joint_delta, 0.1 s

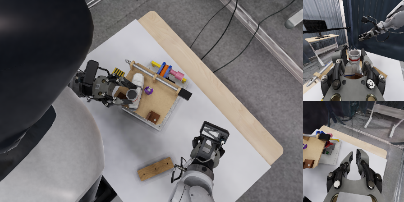R joints -23 -13 -23 -125 -18 32 -15, 373 -202 249, 80 38 -46, 43 -90 -1, 9. L joints 34 -50 40 -98 28 33 73, 256 35 284, 56 -79 24, -81 -59 -5, 37. Camera 142 -192 1115, 17 20 -96, 76 -65 0

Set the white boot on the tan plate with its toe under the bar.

R500500500500500500500499 L498504498504498490501463
